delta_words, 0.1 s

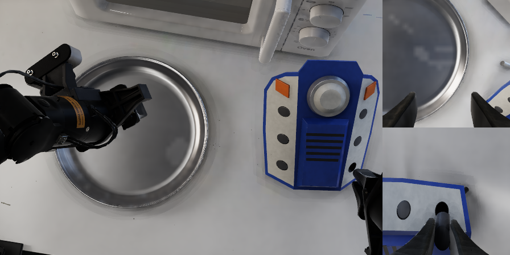R 255 806 102, -14 82 56, -10 55 -83, 13. L -96 738 182, 40 88 24, 83 -46 31, 50. Camera 893, 0 98 22, 100 0 0

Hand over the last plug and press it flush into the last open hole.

R right 1 down 5 away 4 tipaway 0 close 5 L right 0 open 1
